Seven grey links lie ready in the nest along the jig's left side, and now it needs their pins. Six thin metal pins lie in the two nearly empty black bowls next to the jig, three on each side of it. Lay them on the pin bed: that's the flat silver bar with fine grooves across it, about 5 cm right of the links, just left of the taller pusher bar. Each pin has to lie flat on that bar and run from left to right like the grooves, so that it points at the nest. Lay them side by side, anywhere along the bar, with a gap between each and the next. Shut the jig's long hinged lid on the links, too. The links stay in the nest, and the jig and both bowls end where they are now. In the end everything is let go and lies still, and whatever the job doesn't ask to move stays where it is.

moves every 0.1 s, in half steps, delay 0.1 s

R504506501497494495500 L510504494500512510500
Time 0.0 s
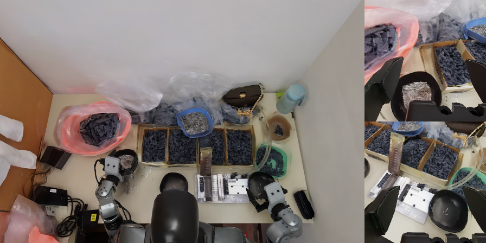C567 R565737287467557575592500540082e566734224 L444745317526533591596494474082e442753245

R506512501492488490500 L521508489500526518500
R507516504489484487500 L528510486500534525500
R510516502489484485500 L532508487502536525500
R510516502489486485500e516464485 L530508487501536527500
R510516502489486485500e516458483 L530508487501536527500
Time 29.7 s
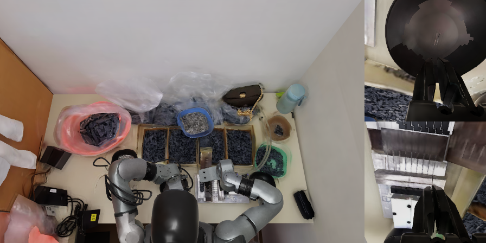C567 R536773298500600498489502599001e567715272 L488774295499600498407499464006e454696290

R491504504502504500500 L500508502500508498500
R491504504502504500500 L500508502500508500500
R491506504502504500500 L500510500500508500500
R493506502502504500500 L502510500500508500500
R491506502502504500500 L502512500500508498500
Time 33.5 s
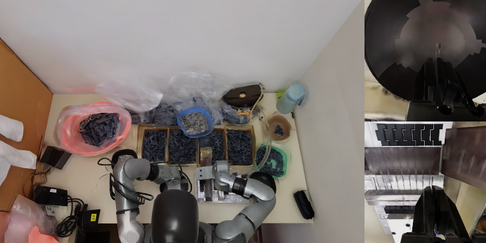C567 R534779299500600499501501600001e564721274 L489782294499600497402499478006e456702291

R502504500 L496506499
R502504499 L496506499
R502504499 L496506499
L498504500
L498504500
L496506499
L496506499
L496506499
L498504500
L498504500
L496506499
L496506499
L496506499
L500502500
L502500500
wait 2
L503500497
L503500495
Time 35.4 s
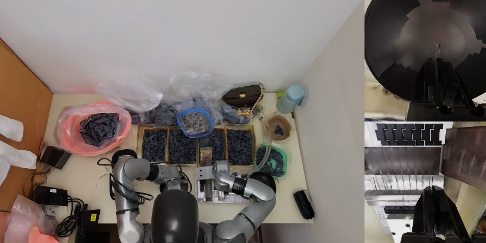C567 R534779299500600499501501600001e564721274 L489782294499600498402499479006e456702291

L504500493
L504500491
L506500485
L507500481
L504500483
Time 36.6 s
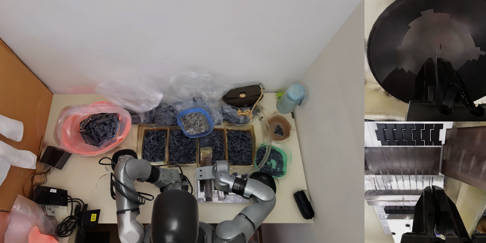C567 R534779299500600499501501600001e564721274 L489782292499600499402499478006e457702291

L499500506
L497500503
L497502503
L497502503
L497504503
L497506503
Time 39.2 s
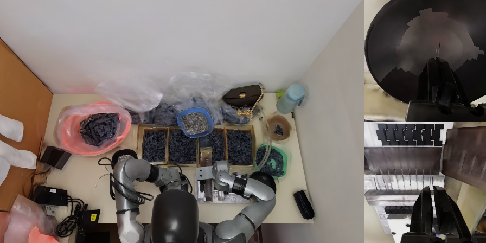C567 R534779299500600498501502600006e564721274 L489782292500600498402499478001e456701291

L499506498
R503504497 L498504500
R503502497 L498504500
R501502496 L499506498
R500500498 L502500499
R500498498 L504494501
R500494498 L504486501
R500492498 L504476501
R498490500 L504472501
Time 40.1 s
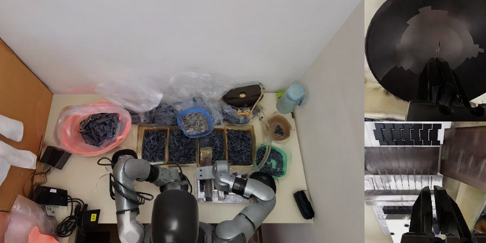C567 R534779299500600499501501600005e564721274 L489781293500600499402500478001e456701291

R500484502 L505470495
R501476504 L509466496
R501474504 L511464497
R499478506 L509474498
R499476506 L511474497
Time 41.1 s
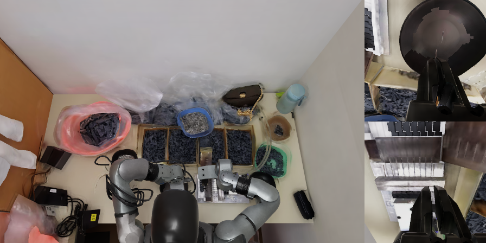C567 R536773298501600497501503600005e566717274 L492769293500600499403499478001e456693289

R496490507 L504494499
R496490507 L504494501
R496492507 L504496501
R496492507 L504496501
R497494505 L504496501
R497494503e499488504
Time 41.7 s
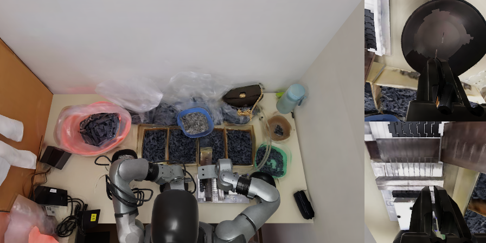C567 R535772298500600498501502600005e566716274 L492769293500600499402500478001e456693289

hold
hold
R501504496
hold
hold
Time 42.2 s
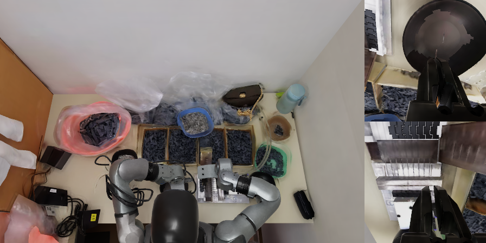C567 R535771298500600499501501600005e566715274 L492768293500600499402500478001e456693289

hold
hold
hold
hold
hold
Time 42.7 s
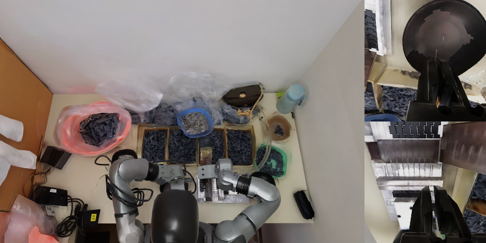C567 R535772298500600498501502600005e566715274 L492768293500600499402500478001e456693289

R512496501500492500506 L509498496500496500500
R523494498500486500506 L518496494500490500500
R524496496500484502500 L521494497502488500500
R520498495500476502500 L523496499502482500500
R522496495500470502500 L525498498500476500500
R523496498500470502500 L523500499500476500500
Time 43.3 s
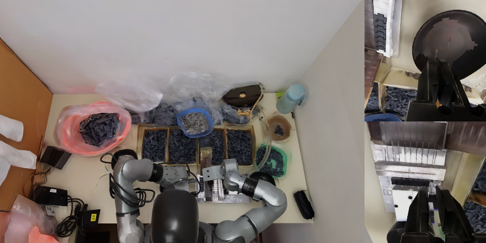C567 R540771298500600498491502600010e570712270 L496768291500600499404500472001e459693289

R526500496500468502500 L523502499500474500500
R526500496500466502500 L525502498500472500500
R523498498500470500500 L523502498500474500500
R525498498500470500500 L523502498500474500500
R530500495500468500500 L525504498500472500500
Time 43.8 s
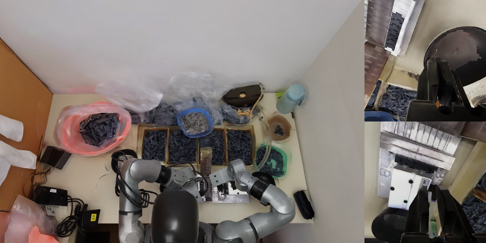C567 R546770297500600499468501595010e573707264 L502768290499600499411499455001e465694290

R531502493500470500500 L523504498500474500500
R527502492500468502500 L523502499500474498500
R529502493498468501500 L525502500502472499500
R529500493498470500500 L523504499502474500500
R531500493498470500500 L523504498500474500500
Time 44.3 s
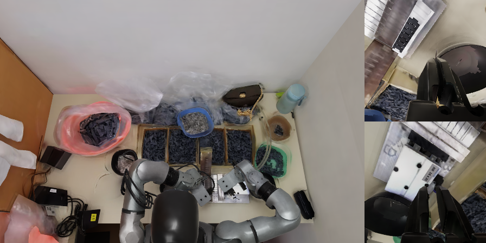C567 R552769297499600500447500585010e575704260 L507768289499600499420499440001e470697290

R533500492498470500500 L525502500500472500500e520524501
R533502492498472500500 L523502499500474500500
R533502490498472500500 L525500500502474499500
R535500490498470500500 L525500500502474499500
R533500490496472499500 L523502498500474500500
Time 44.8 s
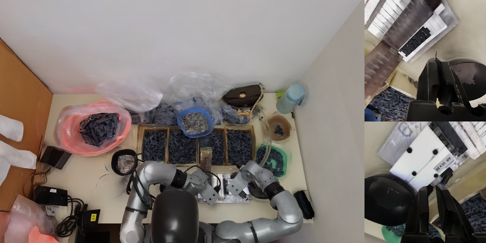C567 R558769296499600500429499570010e576702258 L512769288499600499432499426001e476701289

R533500490496472499500 L523502499500474500500
R535500490498470500500 L525502500500472500500
R533500492498472500500 L523502499500474500500
R535498492499472498500 L523502499500474500500
R537498493498470500500 L523502498500472500500
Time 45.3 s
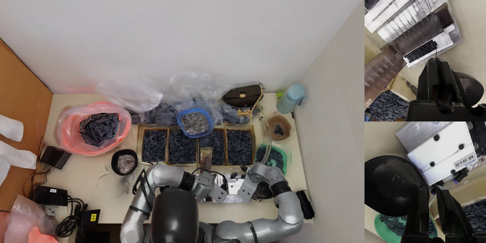C567 R565769295499600499415499552010e576701258 L518769287499600499447499415001e482704287

R532498494498472500500 L521504499500474500500
R535502492498472500500 L521504499500474500500
R533504492500472500500 L523504499500474500500
R535506492499474498500 L521504499500474500500
R531510491499474498500 L518504500500474500500
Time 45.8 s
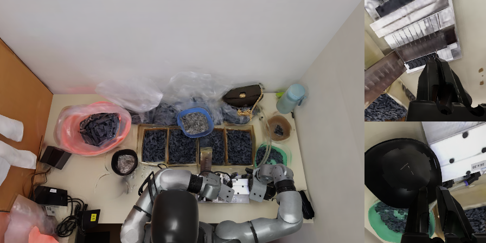C567 R571769294498600500405498531010e575702259 L524770286500600499463499407001e488707284

R529514493497476497500 L516506500500476500500
R529514493499478498500 L515508499500478500500
R525512492499482498500 L512508501500482500500
R522512493499484498500 L510508500500484502500e518496484
R516514492497486497500 L508508500501484502500e518494484
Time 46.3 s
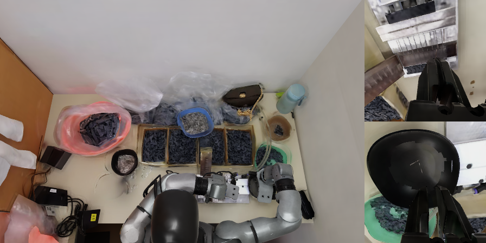C567 R575771294498600501401498512010e575703260 L528771285500600499478499402001e492710281

R515516491497486497500 L508510500501484502500
R513516491499488498500 L504512499500486500500
R512516493499488498500 L505508503500488500500
R510514492499490498500 L504508501500490502500
R512512493497492497500 L501506502501492502500
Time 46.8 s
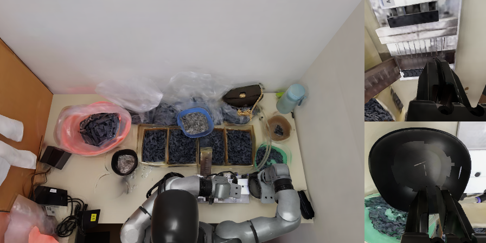C567 R576774294498600500400498502010e575704260 L530772284500600499486499401001e495710278

R510510492496494499500 L499508504501492502500
R510512492497494497500 L497508505501492502500
R510510494499494498500 L499510504502492500500
R507510496500492498500 L500510502502492500500
R508512494499492498500 L498510500500492502500e506498491
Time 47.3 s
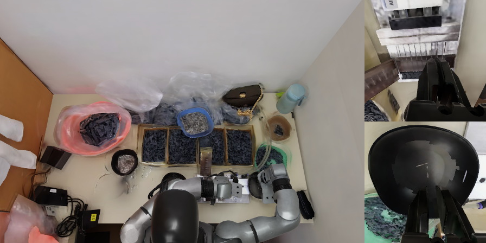C567 R577776294498600500400498495010e575705260 L531773285501600500492500400001e497711276

R508512492499492498500 L498510500500490502500e508496492
R510512492497494497500 L500512502501492502500
R508512492497494497500 L498514501500492502500
R510512492497494497500 L499510506501492502500
R510510494499494498500 L497510505502492500500
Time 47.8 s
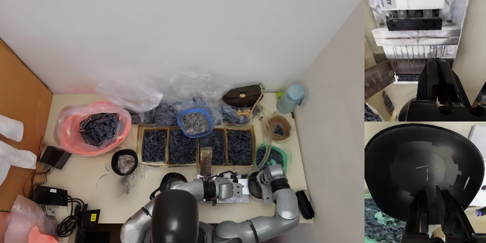C567 R577778294498600500401498488010e575705261 L531775284500600499497499400001e498711275

R508508494 L497508503
R508506492 L496506501
R508506492 L495504503
R508504492 L496504501
R508504492 L493504502
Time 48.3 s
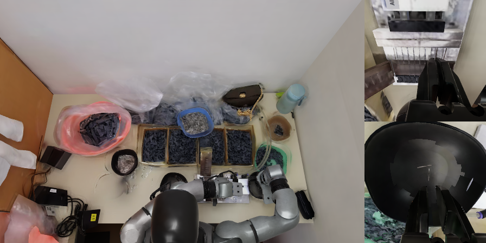C567 R577779294499600500401499485010e575706261 L532775284501600500500500400001e498711274

R506502491 L493504502
R506502493 L493504502
R505500497 L497502503
R505500497
R502500499
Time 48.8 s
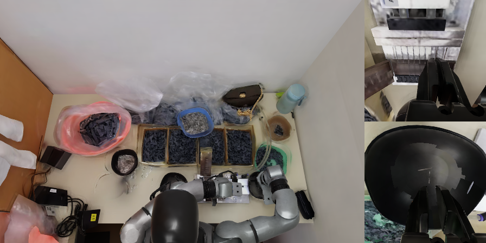C567 R577779293499600499401499486010e575706261 L531776284500600500500500400001e498712274

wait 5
R500502498
R501506496
R501508496500502500500 L500502500
R499510496
R499510496 L498504501
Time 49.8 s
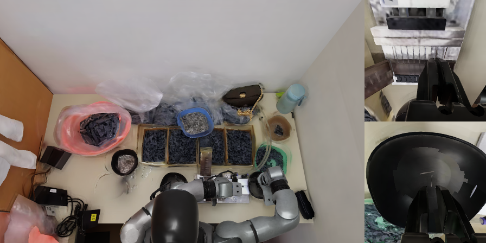C567 R578780292500600499401500487010e575706260 L531776284500600499500499400001e498712274

R497510497 L498504500
R496510499 L500506500
R496512501 L500504500
R496512499 L500506502
R498510500 L500504500
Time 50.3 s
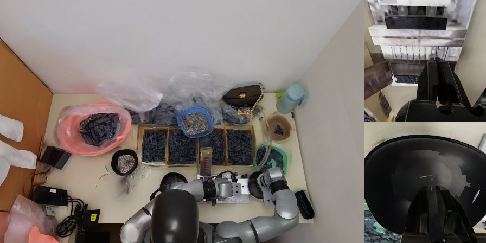C567 R578782292499600499401499487010e575707260 L531777284499600499500499400001e498712274

R498508500 L500506502
R498506500 L501508502
R498506500 L501508502e506498493
R497506497 L501506502
R497506497 L501506496
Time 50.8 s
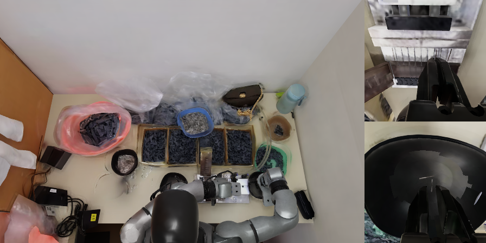C567 R578782292499600499401499488010e575707260 L531778285499600501500501400001e498713274

R495506497 L501504496
R495506495 L503502497
R495506495 L503502497
R495506495e499494504
R495506495e499494504
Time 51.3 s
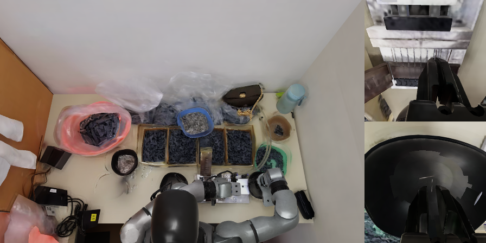C567 R578782292500600500401500487011e575707260 L531779285499600500500500400001e499713274

R496506493
R496506493
R495506495
R497506495
R497506495
R495506495
R495506495
R495506495
R495506495
R495506495
R495506495498500501489 L500500498498498500514
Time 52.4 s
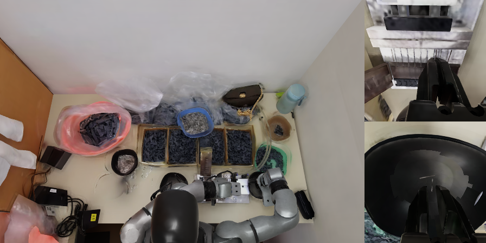C567 R578782292500600500401500487011e575706261 L531779285499600500500500400001e499713274

R495506495498500501489 L500500498498498500507
R500506494
R500506494
R500506494
R500506494
